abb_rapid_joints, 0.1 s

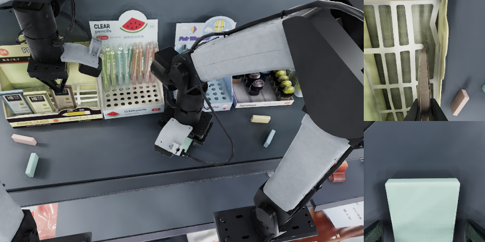R joints 30 97 52 -45 -1 -114, 230 -94 8, 0 1 -100, 58 81 1, 68. L joints -10 108 89 -74 -3 79, 338 179 108, -3 6 -100, -100 -3 3, 9. Camera -91 15 554, 55 -17 -82, -18 -98 9
T_ROB_R: MoveAbsJ [30.0,96.6,51.6,-44.7,-0.5,-114.0], vmax, fine, tool0;
T_ROB_R: g_MoveTo 67.5;
T_ROB_L: MoveAbsJ [-10.1,107.8,89.1,-73.7,-3.0,78.6], vmax, fine, tool0;
T_ROB_L: g_MoveTo 8.8;

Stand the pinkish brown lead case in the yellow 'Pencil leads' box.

T_ROB_R: g_MoveTo 68.2;
T_ROB_L: MoveAbsJ [-7.8,106.5,86.3,-70.1,-0.9,81.5], vmax, fine, tool0;
T_ROB_L: g_MoveTo 0.0;
